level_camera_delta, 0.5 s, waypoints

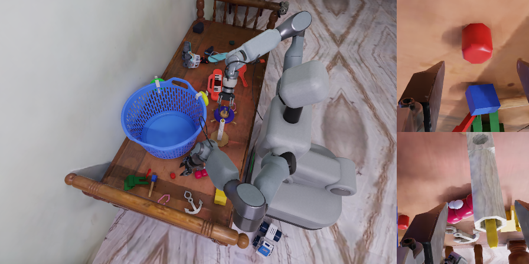R 145 947 692, -13 84 -53, 96 -3 -29, 46. L -101 1095 390, -50 87 -3, 7 0 -100, 48. Camera 1180, 0 86 51, 100 0 0

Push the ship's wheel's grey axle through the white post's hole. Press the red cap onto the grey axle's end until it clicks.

R504508496507489502500 L500500499500500500501
